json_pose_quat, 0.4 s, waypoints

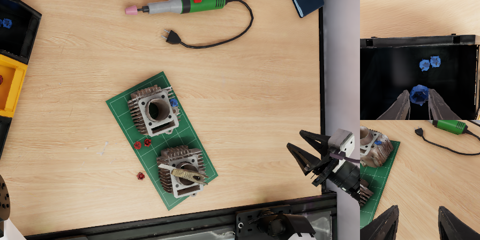R 255 -253 220, 60 48 -64, 63 -78 1, 41. L 520 399 102, 29 -8 -95, -29 -96 0, 18. Camera 306 207 714, 0 -33 -94, -2 -94 33
{"right": {"position": [0.255, -0.253, 0.220], "rotation": [0.137, -0.852, -0.306, -0.402], "gripper": 0.041}, "left": {"position": [0.520, 0.399, 0.102], "rotation": [0.020, 0.977, -0.145, 0.153], "gripper": 0.018}}

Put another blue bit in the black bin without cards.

{"right": {"rotation": [0.137, -0.853, -0.306, -0.401], "gripper": 0.042}, "left": {"position": [0.540, 0.416, 0.070], "rotation": [0.033, 0.969, -0.155, 0.189], "gripper": 0.014}}
